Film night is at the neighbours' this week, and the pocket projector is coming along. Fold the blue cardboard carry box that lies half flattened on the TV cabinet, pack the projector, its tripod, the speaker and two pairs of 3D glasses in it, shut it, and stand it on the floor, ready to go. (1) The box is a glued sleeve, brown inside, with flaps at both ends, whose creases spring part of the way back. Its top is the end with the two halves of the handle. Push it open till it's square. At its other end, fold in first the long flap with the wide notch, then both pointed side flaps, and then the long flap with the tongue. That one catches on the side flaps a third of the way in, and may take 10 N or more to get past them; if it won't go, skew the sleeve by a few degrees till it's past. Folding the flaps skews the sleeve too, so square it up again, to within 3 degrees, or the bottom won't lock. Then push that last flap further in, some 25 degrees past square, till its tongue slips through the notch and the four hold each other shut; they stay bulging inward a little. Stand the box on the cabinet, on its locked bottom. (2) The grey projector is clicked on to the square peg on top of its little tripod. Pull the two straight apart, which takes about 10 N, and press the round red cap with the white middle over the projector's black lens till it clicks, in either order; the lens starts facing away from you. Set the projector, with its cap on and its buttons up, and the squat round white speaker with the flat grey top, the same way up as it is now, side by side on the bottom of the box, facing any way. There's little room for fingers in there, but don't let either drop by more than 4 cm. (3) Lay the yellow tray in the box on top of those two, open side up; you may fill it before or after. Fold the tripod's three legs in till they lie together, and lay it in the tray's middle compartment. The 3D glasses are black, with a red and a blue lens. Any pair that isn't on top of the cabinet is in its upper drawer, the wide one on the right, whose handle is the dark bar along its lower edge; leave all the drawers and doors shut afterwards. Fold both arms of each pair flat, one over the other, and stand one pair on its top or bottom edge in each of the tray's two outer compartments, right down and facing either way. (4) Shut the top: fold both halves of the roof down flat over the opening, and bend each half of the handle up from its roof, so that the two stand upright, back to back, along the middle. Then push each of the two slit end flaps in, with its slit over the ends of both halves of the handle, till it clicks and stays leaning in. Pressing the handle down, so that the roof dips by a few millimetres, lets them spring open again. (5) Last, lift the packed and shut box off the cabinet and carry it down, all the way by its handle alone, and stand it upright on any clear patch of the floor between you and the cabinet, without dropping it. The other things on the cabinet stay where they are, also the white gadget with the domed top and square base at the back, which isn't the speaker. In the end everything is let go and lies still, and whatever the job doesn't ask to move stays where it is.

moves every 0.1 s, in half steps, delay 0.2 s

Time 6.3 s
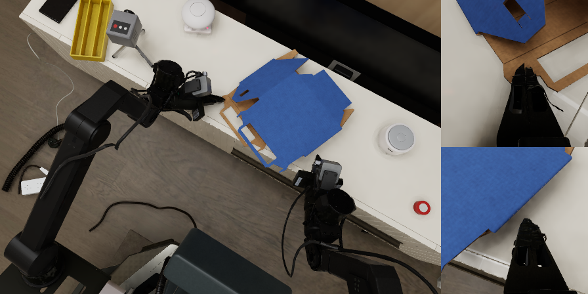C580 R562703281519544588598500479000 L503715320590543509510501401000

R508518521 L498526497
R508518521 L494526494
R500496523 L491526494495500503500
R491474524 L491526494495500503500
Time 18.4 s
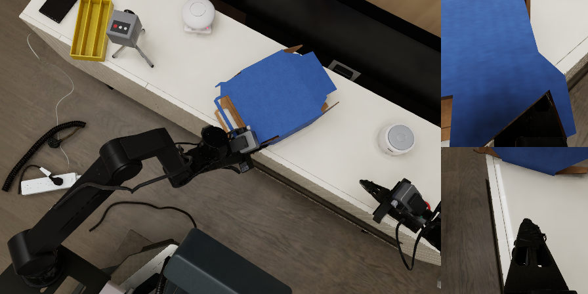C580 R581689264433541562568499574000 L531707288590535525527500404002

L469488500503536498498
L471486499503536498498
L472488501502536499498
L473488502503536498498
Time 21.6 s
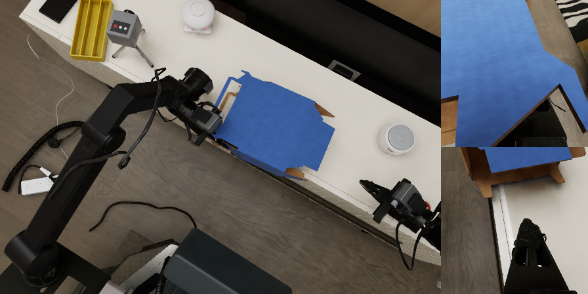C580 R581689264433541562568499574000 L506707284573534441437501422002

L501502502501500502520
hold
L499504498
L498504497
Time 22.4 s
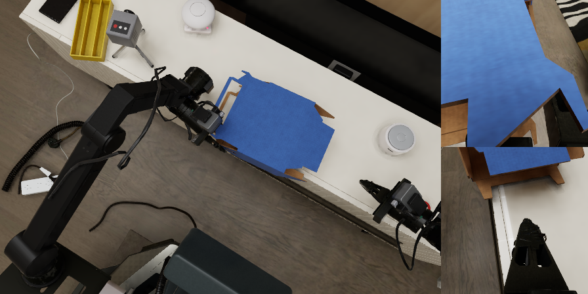C580 R581689264433541562568499574000 L506706284573534440436502423029

L440464502
L460446473498496501500
L482436459499492503500
L492436453501492502500
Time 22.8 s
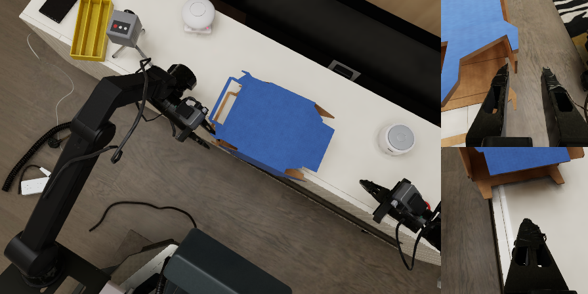C580 R581689264433541562568499574000 L495703286573535441437501423029

L516436457502482503500
L536440466501472506500
L531454474507480500500
L536456478507480500471
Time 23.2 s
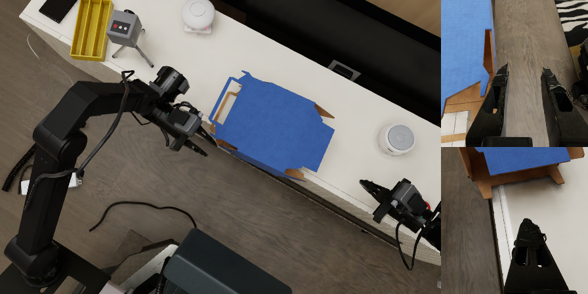C580 R581689264433541562568499574000 L495693280576537447444496417029

L544464487502470508471
R491508512502498503500 L557460486503468505484
R482516525505498504500 L560456494505468504500
R478526532506496506500 L561472504504468507500
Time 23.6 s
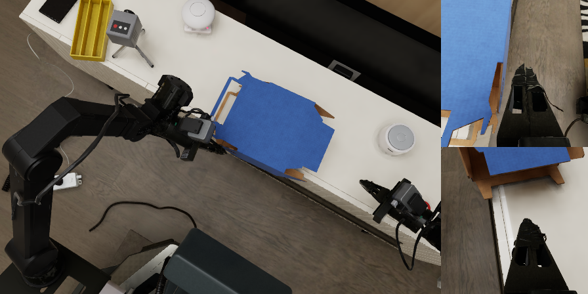C580 R581690264433540562568499574000 L504685278584544467465496406000

R472526534507496507500 L564480512504466507500
R473528533505496509500 L568492526505468504500
R475526532504496507500 L569504533503468505500
R483520522501496506500 L547510523500480504500
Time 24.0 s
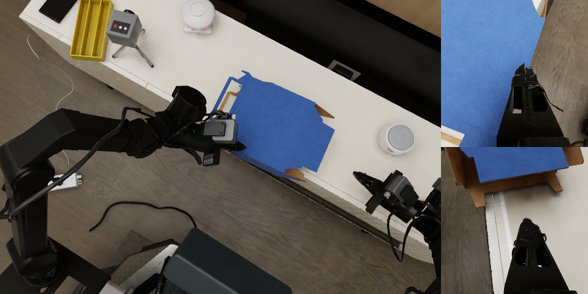C580 R578693270431536563567498574000 L515680281586550491491497400000

R483518522503496505500 L546510521501484502500
R485516521505498504500 L545512531502478503500
R482516520 L547512530502478503500
R487510513 L531508512501490502500
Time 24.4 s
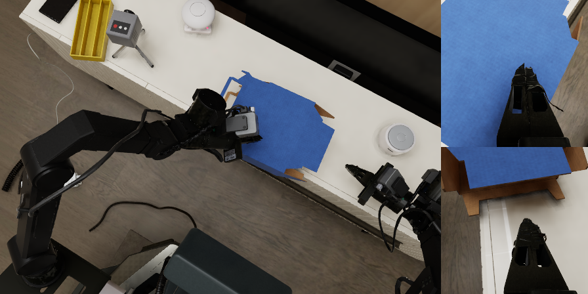C580 R575696275429532563566499575000 L524683287584554506508498400000

R487508510502498503500 L525504510501492502500
R491508512 L526504515499490503500
R490508511 L527504514501490502500
R492508510502498503500 L522506510501492502500
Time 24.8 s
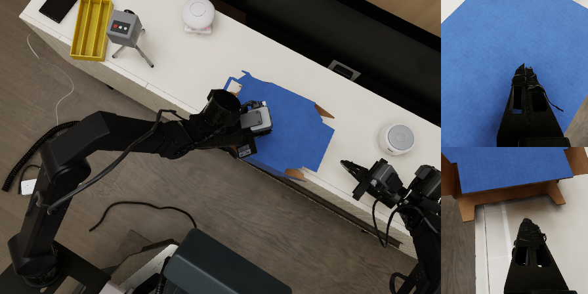C580 R573698277428530563565498576000 L529684291582556515518500402000

R491504508 L518506506498494501500
R494506509 L516502507500494500500
R493504507 L516502507501494502500
R493504507 L517502504500494500500
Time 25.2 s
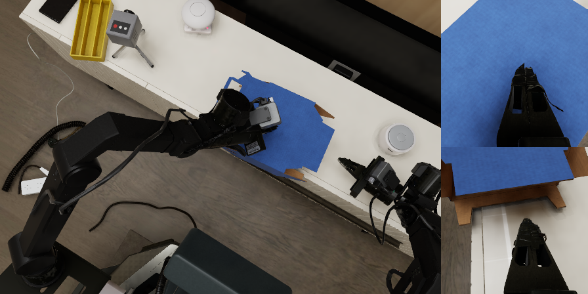C580 R572699279428529563565499576000 L533686294580557520524500403000

R494504506501498502500 L517502504500496500500
R496502505 L511502503
R497502502 L506500499
R496502500 L503498498
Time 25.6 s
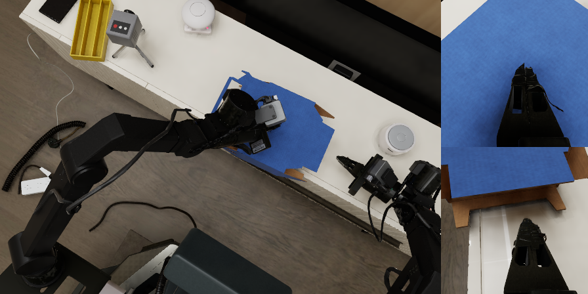C580 R572700280427528563565498576000 L535686296578557523528501404000

L503498498
R496500500 L502498496
L502498496
L502500496
hold
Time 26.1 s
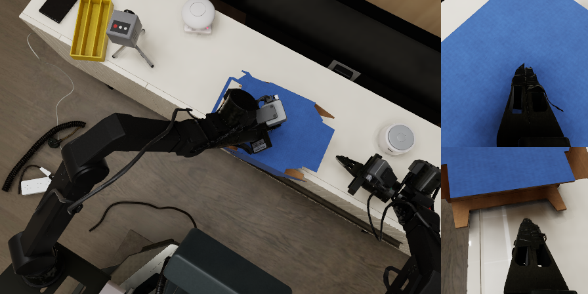C580 R571700280427528562564499576000 L535686296578557523528501404000

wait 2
R497498499500502500500 L500518500
R494496501501504502500 L501534502
R491494501 L500550500498498501500
R491488501502504499500 L497556499
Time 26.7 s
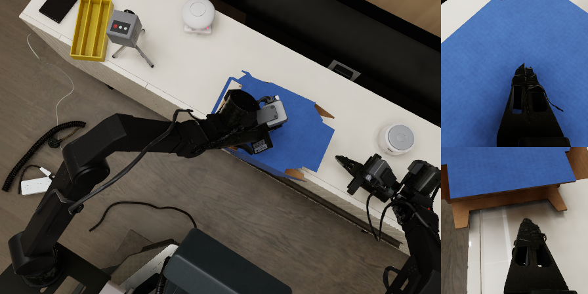C580 R571700280427528562565499576000 L536686296579557524528501404000

R479488511 L497536502
R462490519503502501500 L493526500
R454480521 L492526498497500507500
R455470518 L492526498497500507500
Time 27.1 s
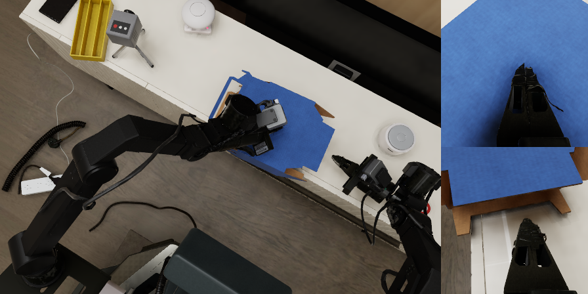C580 R568700281429527565567500574000 L537691296580554525529501404000

R471448513 L492526498497500507500
R482430509 L492526498497500507500
R483422510 L492524498497500507500
R481422514 L492524498497500507500
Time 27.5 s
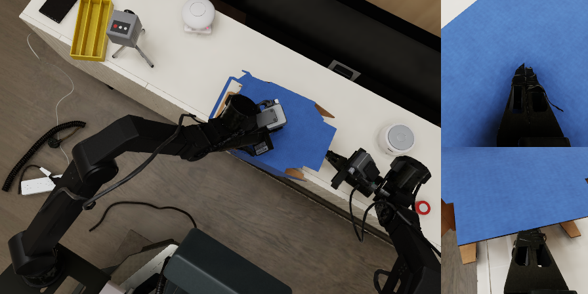C580 R561698284428527564567501574000 L537691296580554525529501404000

R467432518 L492522498497500507500
R458438523 L492522498499500506500
R450452526507498500500 L492520498499500506500
R446460526509498504500 L491522496499500506500
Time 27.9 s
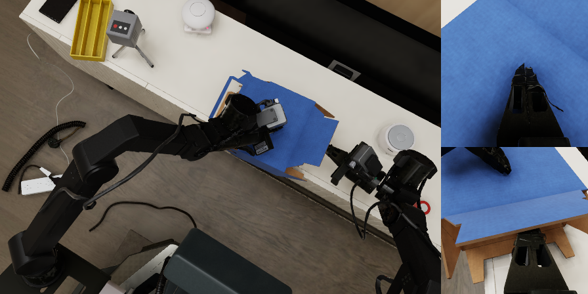C580 R558687286429527565567501574000 L537691296580554524529500404000

R463476516507498503500 L491520496497500507500
R481484507 L492522495497500507500
R523502495499504498500 L491522496497500507500
R552516489498510497500 L491520496499500506500
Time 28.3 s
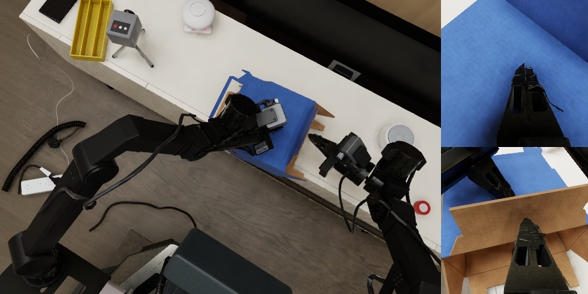C580 R549681290428524565567500574000 L537691296580554525529500404000

R563520487497512495500 L491520496499500506500
R569532493494516494500 L492520495497500507500
R567538499496516493500 L492522495497500507500
R561538500496514493500 L491520496497500507500
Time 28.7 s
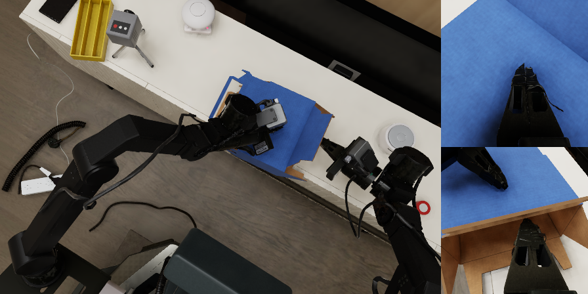C580 R556684288432526568570500571000 L537691296580554525529500404000

R554558507492514495500 L491520496499500506500
R545568517492516495500 L491520496499500506500
R541570522492516495500 L491520496499500506500
R534572521492514495500 L492520495497500507500
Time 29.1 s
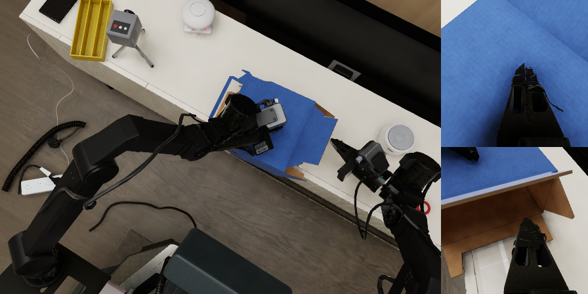C580 R566691290439530573577499564000 L537691296580554525529500404000

R531566521495512496500 L491522496497500507500
R525558518496510498500 L491520496497500507500
R522550512494508499500 L491520496499500506500
R514530508496506498500 L491520496499500506500
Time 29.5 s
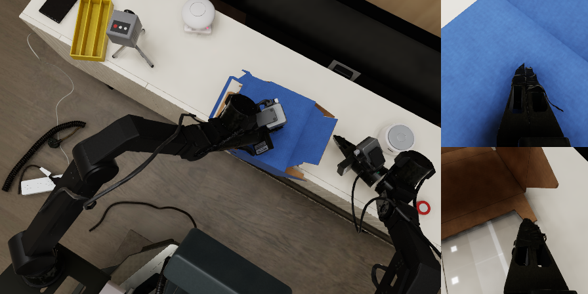C580 R572702294446535577582499558000 L537691296580554525529500404000

R509524506 L491522496497500507500
R504522507 L491520496497500507500
R502524508 L491520496497500507500
R503522505 L491522496497500507500
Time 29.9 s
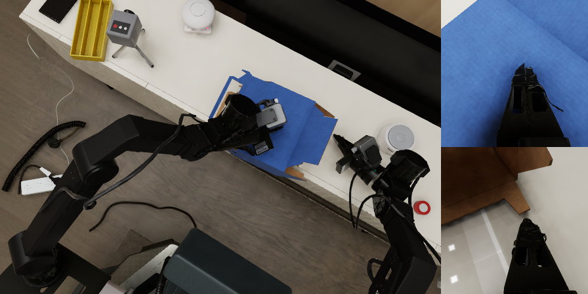C580 R574708295449536578583499555000 L537691296581554525529500404000

R503520505498504501500 L491522496497500507500
R504518507 L492520495497500507500
R501518506 L492520495499500506500
R501516506 L491522496499500506500
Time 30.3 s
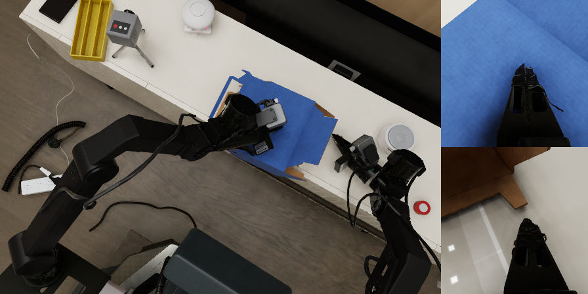C580 R574712297450537578584499554000 L537691296581554525529500404000

R501510502 L491522496497500507500
R501504502 L492520495498500508500
L492520495498500508500
L492520495499500506500
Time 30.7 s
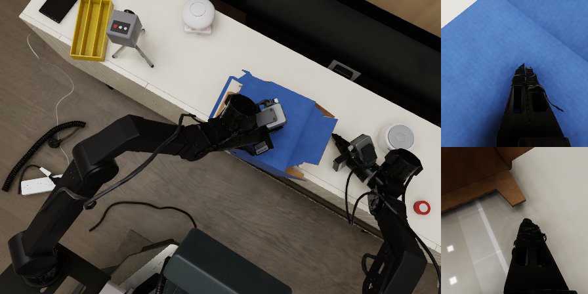C580 R574714297450536579584499554000 L537691296581554525529500404000

L491520496499500506500
L492520495499500506500
L492520495499500506500
L491522496499500506500
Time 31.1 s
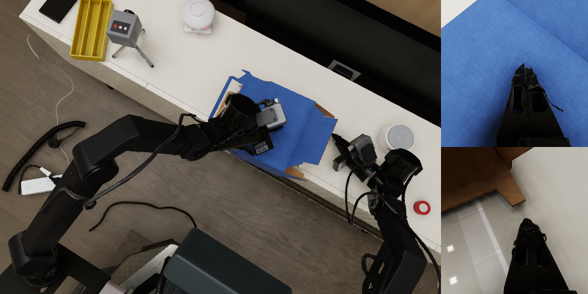C580 R574714297450536579584499554000 L537691296580554525529500404000

L491522496499500506500
L491520496498500508500
L491520496498500508500
L492520495497500507500
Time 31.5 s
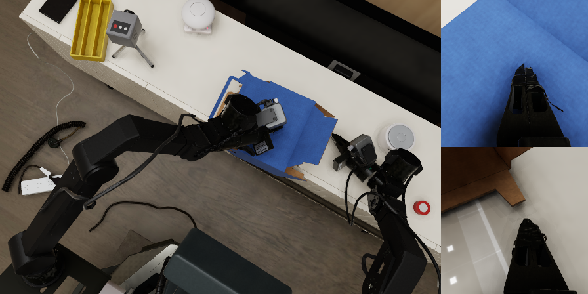C580 R575714297450537579584499554000 L537691296581554525529500404000

L491520496499500506500
L491522496499500506500
R493508507 L491520496499500506500
R485516514501496497500 L492520495499500506500
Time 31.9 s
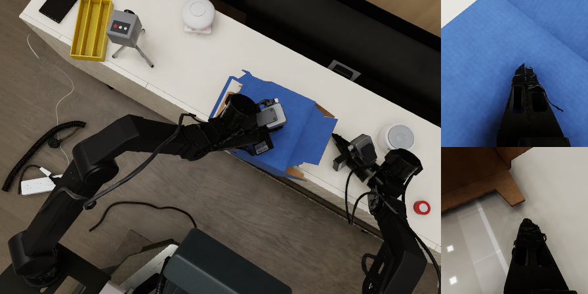C580 R575714297450537579584499554000 L537691296580554525529500404000

R474516516 L491520496497500507500
R469514514 L491522496497500507500
R468498513496502509500 L492520495499500506500
R471484513493506516500 L491522496500500507500
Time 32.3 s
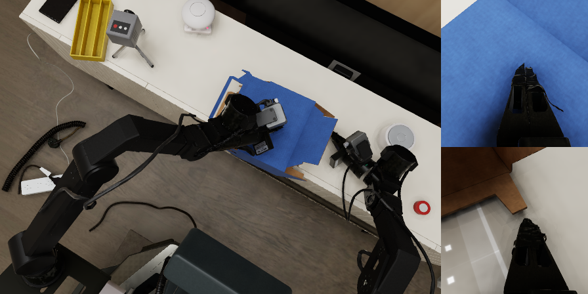C580 R573715300450537578584498554000 L537691296581554525529500404000

R477472512490508522500 L491522496498500508500
R479464511487510529500 L492520495497500507500
R481458512487512529500 L492520495499500506500
R478454514489512528500 L491520496499500506500
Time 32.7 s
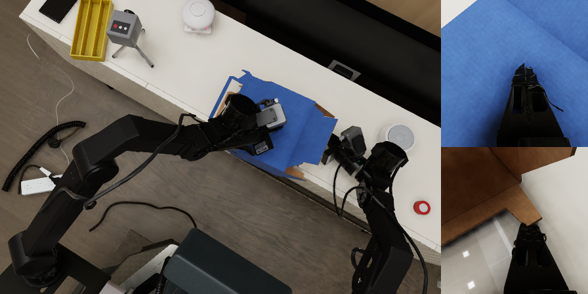C580 R567715302449536578586514549000 L537691296581554525529500404000

R473456517490510530500 L492522495499500506500
R469460519491510531500 L492520495497500507500
R461466521492508533500 L492520495497500507500
R454470524494508532500 L492520495499500506500
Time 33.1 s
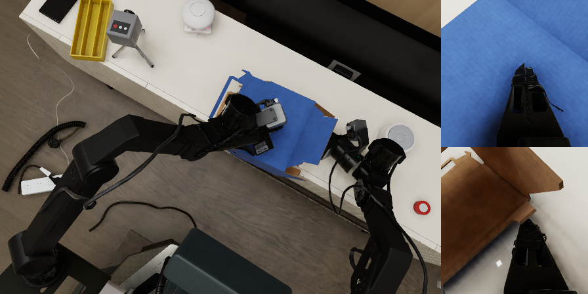C580 R564711303450535579585535539000 L537691296581554525529500404000

R449482524496504524500 L491520496499500506500
R448492523498498515500 L492520495499502506500
R464498515499496510500 L492522495498502508500
R480500505 L492520495498500508500
